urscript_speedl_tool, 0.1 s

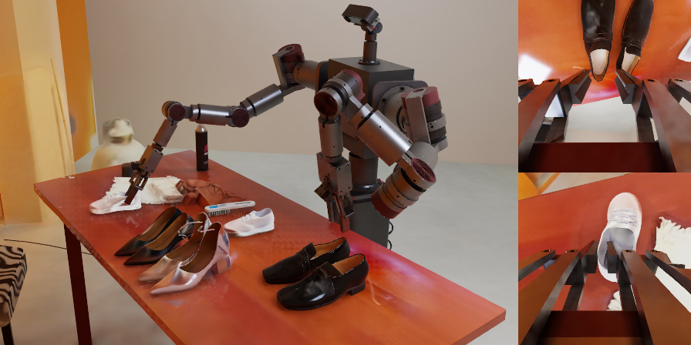R -459 795 1907, -49 82 -31, -42 9 90, 12. L 201 626 1351, 15 95 28, -48 -18 86, 38. Camera 840, 0 34 94, 100 0 0

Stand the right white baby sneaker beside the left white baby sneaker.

speedl(in_tool([0.014, -0.007, -0.025, 0.00, 0.00, 0.00]), a=5) # right
rq_move(255) # right
speedl(in_tool([0.000, 0.000, 0.000, 0.00, 0.00, 0.00]), a=5) # left
rq_move(135) # left
